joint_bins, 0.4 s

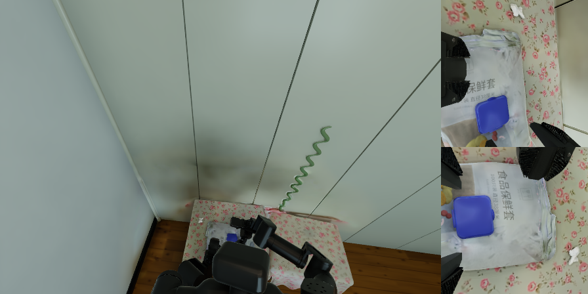R joints -39 -33 63 -109 0 62 49, 390 -30 73, 6 40 -91, 99 -11 1, 82. L joints 22 20 -25 -133 31 52 36, 322 88 75, 67 -11 -73, -18 -98 -1, 0. Camera -48 78 1306, 70 2 -71, 6 -100 3

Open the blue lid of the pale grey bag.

114 136 140 145 131 120 140 255 125 132 123 132 134 123 134 0
